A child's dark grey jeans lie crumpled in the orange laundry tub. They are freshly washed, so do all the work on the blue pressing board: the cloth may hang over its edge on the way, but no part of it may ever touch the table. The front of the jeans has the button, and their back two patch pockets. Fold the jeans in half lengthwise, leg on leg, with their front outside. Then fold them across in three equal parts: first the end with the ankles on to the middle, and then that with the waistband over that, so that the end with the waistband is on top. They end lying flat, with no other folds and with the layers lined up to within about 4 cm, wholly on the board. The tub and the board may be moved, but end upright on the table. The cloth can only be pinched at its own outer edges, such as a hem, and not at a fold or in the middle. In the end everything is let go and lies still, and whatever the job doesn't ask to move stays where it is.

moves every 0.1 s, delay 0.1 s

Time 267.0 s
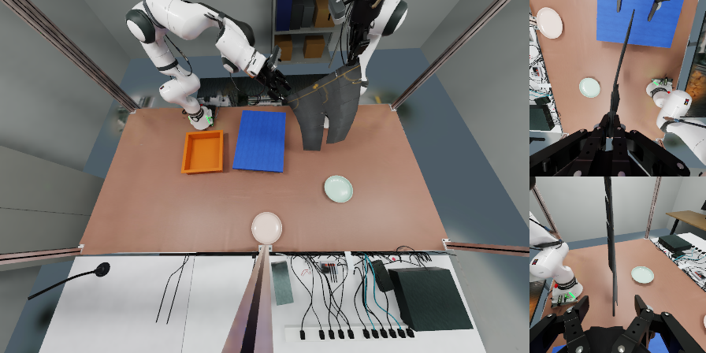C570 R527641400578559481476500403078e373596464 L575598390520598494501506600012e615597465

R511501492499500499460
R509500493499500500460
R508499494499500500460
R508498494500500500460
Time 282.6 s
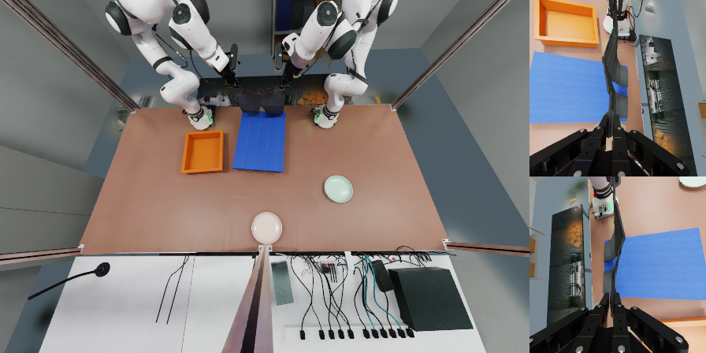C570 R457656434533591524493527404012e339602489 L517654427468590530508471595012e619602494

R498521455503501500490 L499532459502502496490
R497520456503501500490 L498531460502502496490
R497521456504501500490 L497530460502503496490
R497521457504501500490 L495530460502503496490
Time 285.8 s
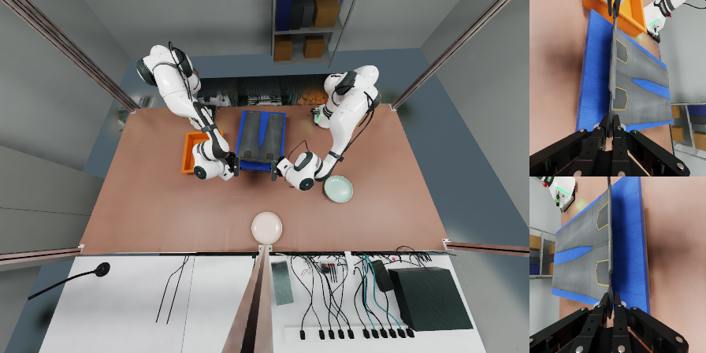C570 R449732361531577556492561421012e387616416 L513727352468571563507435576012e603636398

R509498490506503494490 L493522504500504494490
R508498490506503494490 L493520505500504494490
R507500490505503495490 L494519506500504494490
R507502490505502495490 L494519506500504494490
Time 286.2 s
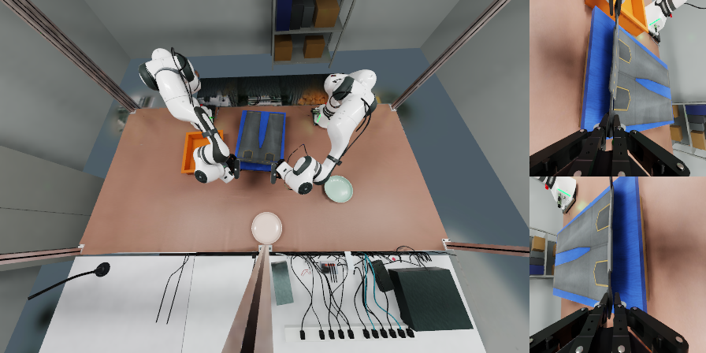C570 R449734360532575558493563423012e388619413 L513731351469569565507433574012e602641396

R507504490505502495490 L494519506500504494490
R508502491504502496490 L494517507499504494490
R508501492504503496490 L494517508499504494490
R508499493503503496490 L494517509498504493490
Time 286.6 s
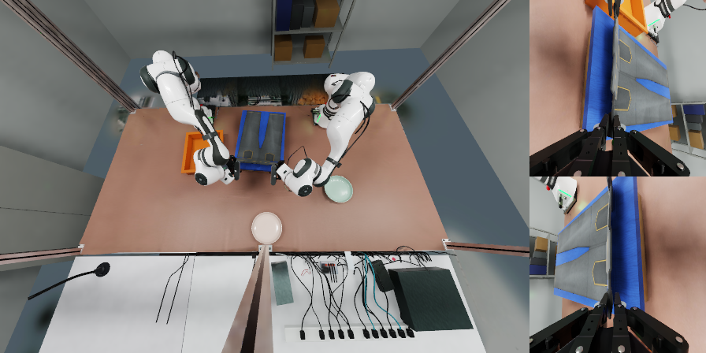C570 R449735359532574560493565424012e388621411 L513732350468568566508432573012e601643394

R507498493503503496490 L494516510498504493490
R507497493503503496490 L494516510498504493490
R507497493503503496490 L495516510498504493490
R506497494502502496490 L495515508498503494490
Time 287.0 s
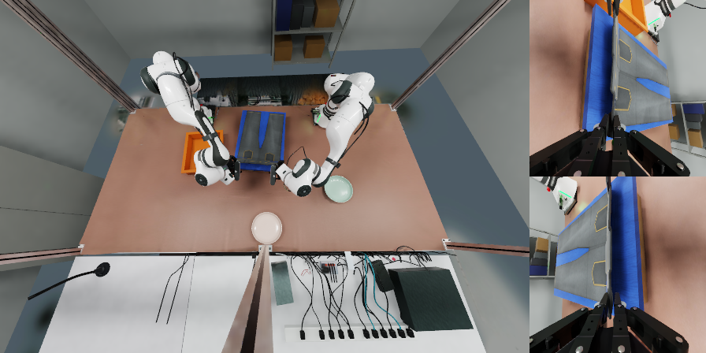C570 R450736358533573560493565424012e388622411 L512733351470568567507432573012e600644394

R504497496502501497490 L497512505499502496490
R503496498 L500507501
R502496500 L502504498
R502496502 L503501497
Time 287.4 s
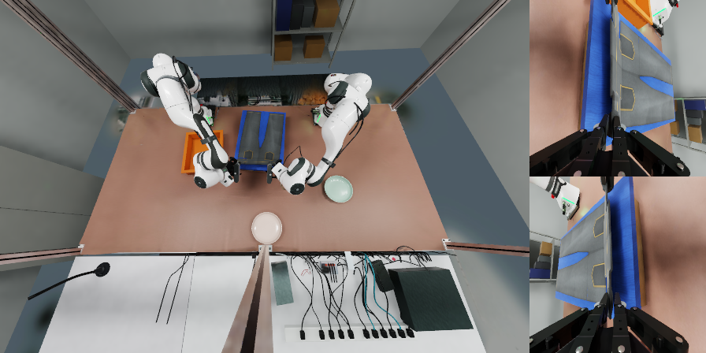C570 R450736357536571561493567426012e387623409 L511736353475570567506433574012e597645395

R501496502 L502499498
R500496502 L501498500
R499497502 L500498501
R499497502 L500498502
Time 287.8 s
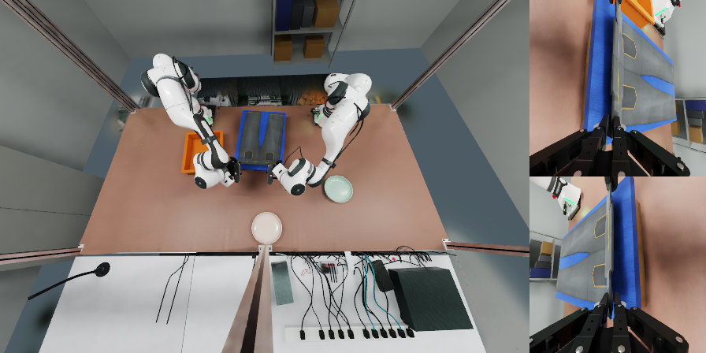C570 R451735357536570561494567426012e387624408 L512736352475571566506433574012e597646394

R499497502 L500498502
R499498502 L500498502
R499498501 L500498502
R499498501 L500498502
R499498501 L500498502
R499499502 L500498502
R499500502 L500498502
R498501502 L500498502
R498501502 L500498502
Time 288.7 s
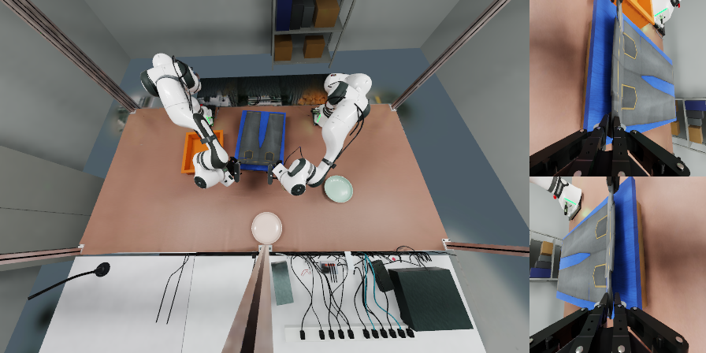C570 R451735357537571561494567426012e387623409 L512736352475570566506433574012e598646394

R498501502 L500498501
L500498501
hold
hold
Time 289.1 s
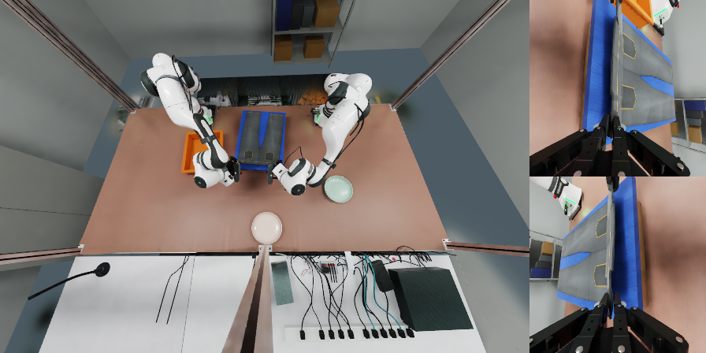C570 R451735357536570561494567426012e387623409 L511736352475570567506432573012e598646394

hold
hold
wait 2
R501501499500500500523 L500499500499500500523
R501501499500500500523 L500499500499500500523
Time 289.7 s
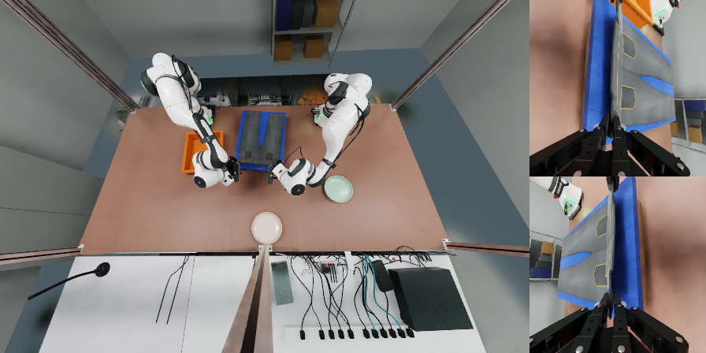C570 R450735357536570561494567426012e387623409 L511736352475570567506432573012e598646394

R496491491500500500523 L504488491499500500523
R491481482500500500514 L507478482499500500513
R490471478499502502500 L510470480499499498500
R491465476500503504500 L511466480499497496500
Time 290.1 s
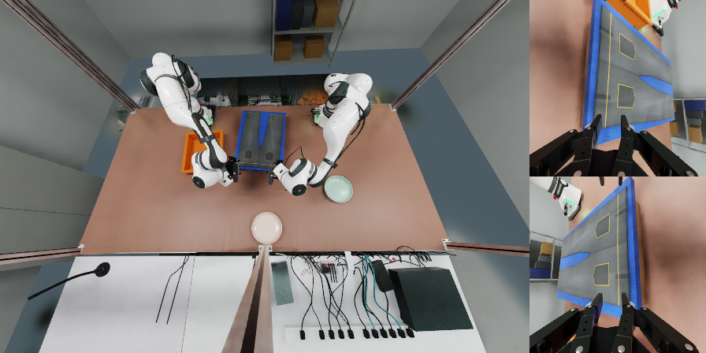C570 R449732354537571560494566425035e387622410 L513732350474570566507433574035e599645395

R499465483500508510500 L509469494497492490500
R506468489500512516500 L507472508495487485500
R514475497499514519500 L506476526494484481500
R519481501498514521500 L508480539493483480500
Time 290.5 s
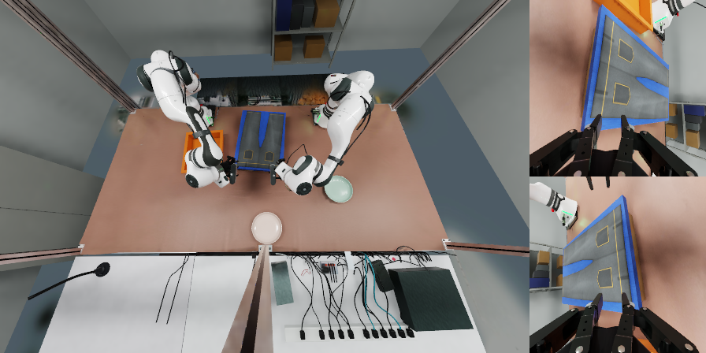C570 R451721350538574556479565427035e386619412 L514723349475574562494434575035e600638398

R515490501497511518500 L509486537494486484500
R516495501497511517500 L511490541494486485500
R515498500497511516500 L511492542494484486500
R513500499497511516500 L508494540495484488500
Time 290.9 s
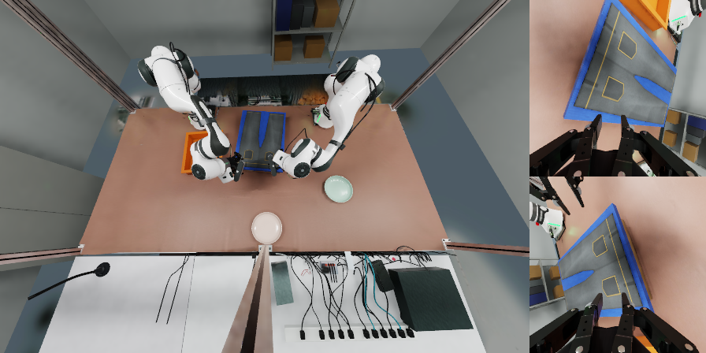C570 R458717351534580550463560429035e388617416 L517719359480581556478441577035e602624408

R516500500496512515500 L507493544495483489500
R519500499496512515500 L505492546495482490500
R521499500495513515500 L504491548494482490500
R512500499496509512500 L502492535496486494500
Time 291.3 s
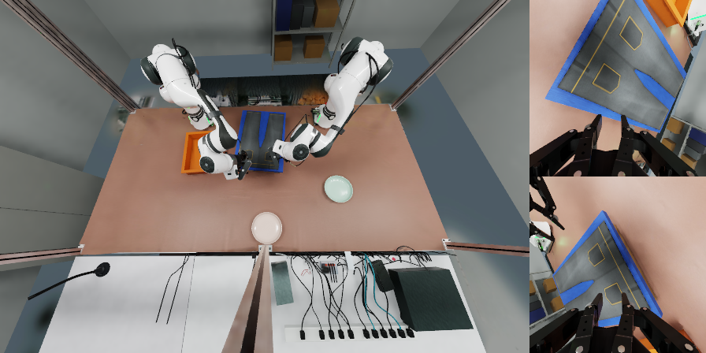C570 R467716353530585544446553435035e391616420 L520718373485586549459450576035e604612421

R513501498496509512500 L501492536496486495500
R514503497496510512500 L500493537496485495500
R519504496496511513500 L500494542495483494500
R515503496496508510500 L498493534496486496500
